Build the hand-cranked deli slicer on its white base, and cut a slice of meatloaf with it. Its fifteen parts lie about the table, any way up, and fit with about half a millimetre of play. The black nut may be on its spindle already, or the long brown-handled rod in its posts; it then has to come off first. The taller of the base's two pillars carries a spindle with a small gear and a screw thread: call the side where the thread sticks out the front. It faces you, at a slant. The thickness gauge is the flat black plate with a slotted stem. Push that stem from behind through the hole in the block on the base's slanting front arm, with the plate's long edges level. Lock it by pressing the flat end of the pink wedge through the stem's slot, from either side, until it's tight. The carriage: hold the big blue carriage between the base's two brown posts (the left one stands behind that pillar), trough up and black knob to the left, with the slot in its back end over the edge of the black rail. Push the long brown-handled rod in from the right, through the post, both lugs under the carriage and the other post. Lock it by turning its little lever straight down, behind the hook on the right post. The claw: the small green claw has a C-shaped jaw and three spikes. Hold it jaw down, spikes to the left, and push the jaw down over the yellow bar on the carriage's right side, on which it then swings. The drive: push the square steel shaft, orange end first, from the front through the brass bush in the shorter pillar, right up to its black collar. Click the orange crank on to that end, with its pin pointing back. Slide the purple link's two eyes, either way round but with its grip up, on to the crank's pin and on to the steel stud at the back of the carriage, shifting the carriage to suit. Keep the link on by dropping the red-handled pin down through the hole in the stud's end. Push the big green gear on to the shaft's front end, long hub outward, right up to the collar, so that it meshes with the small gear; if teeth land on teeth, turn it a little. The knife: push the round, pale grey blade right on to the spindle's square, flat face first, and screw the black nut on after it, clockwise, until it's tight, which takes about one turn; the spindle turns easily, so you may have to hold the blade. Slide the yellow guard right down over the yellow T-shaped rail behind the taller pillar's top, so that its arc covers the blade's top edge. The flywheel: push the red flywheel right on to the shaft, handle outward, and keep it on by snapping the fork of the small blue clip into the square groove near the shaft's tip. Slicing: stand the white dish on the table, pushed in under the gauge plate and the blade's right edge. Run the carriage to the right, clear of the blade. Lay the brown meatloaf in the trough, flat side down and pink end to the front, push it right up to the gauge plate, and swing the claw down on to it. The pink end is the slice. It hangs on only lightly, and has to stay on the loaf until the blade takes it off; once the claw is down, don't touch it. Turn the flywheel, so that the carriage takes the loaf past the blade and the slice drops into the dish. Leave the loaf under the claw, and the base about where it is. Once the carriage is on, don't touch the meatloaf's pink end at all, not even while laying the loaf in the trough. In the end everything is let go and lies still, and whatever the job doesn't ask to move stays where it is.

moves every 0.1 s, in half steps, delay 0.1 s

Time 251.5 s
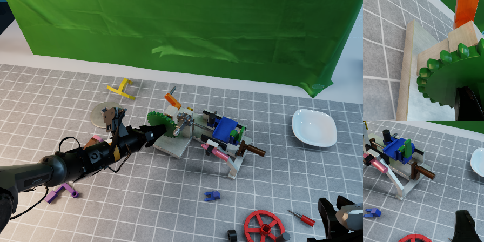C555 R563604286497551586599491508021 L488642348574532560558425468020

hold
hold
hold
hold
L500500500506500511490
L500500500514500524490
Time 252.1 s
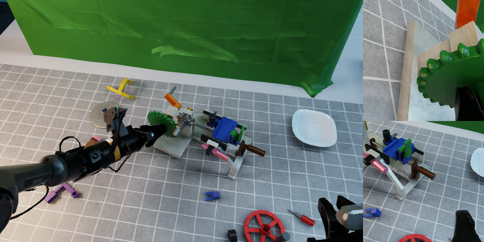C555 R563604286497551586599491508021 L488643348573532560559426468020

L500500498523500541490
L498500498529500552490
L498502498533498559490
L498500498533498563490
L498500500534498565490
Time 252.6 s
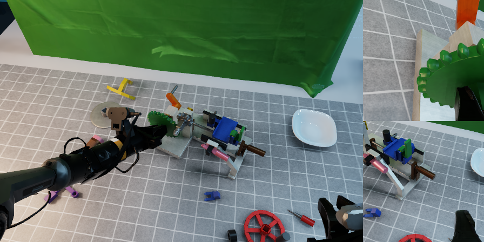C555 R563604286497551586599491508021 L488643349561543567579456457020

L496500501534498565490
L496500499534498565490
L494500499534498565490
L494500499534498567490
L493500497534498567490
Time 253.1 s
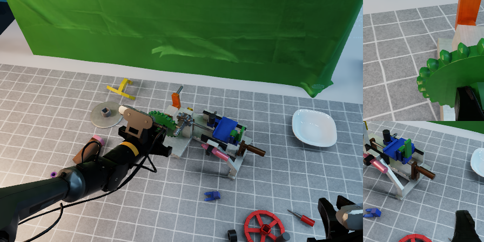C555 R563604286497551586599491508021 L488642349542548577588499453020

L493500497534498567490
L494502499534498565490
L496500501531498560490
L496500501528498556490
L496500501524498547490
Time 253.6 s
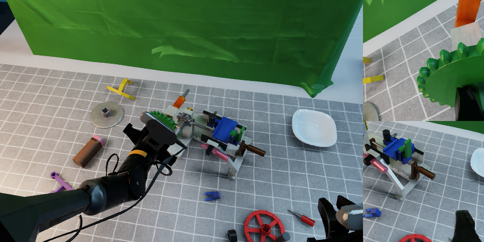C555 R563604286497551586599491508021 L488642349521543588577549458020

L496500501521498541490
L498500500518500533490
L498500500515500530490
L498500500510500521490
L498500500506500511490
